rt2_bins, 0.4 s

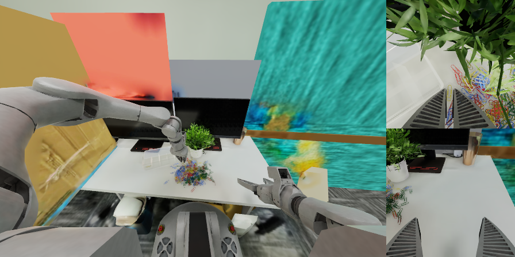R 198 -264 106, 74 3 -67, 2 -100 -2, 119. L 395 94 31, 26 -9 -96, -28 -96 1, 12. Base. Camera -122 29 603, 85 -1 -52, 0 -100 0

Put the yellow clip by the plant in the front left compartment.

0 128 128 128 128 128 128 2 126 128 120 128 130 126 229 128 128 128
